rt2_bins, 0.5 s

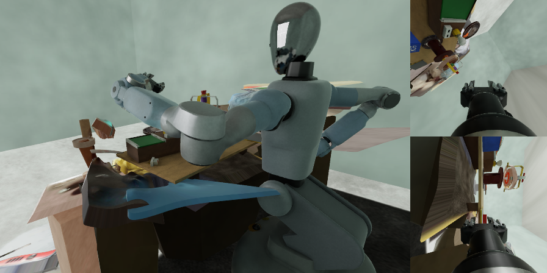R 255 -297 624, 99 4 -10, 10 1 99, 46. L 495 270 1000, 56 -83 9, 64 50 58, 51. Camera -327 901 1052, 63 -72 -29, -75 -66 -1

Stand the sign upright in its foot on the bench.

0 135 128 127 128 128 128 144 128 128 128 128 128 128 130
